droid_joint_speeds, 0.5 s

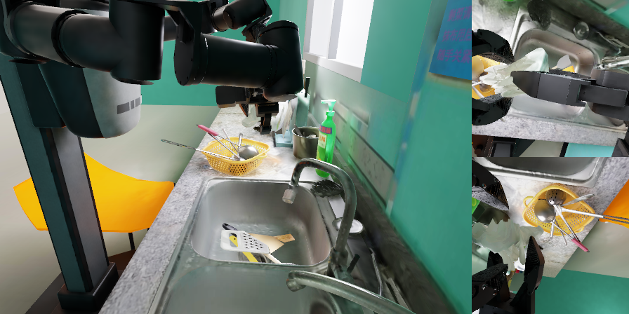R joints -88 -31 92 -66 27 -61 6, 465 65 415, -10 87 -48, -14 47 87, 87. L joints 74 135 87 -105 74 67 -35, 450 84 410, 1 -42 -91, -96 -26 11, 47. Camera 469 -787 625, -9 92 -38, 100 9 0

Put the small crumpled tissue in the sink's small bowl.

[0.00, 0.00, 0.00, 0.00, 0.00, 0.00, 0.00, 0.98, 0.00, 0.00, 0.00, 0.00, 0.00, 0.00, 0.00, 0.52]
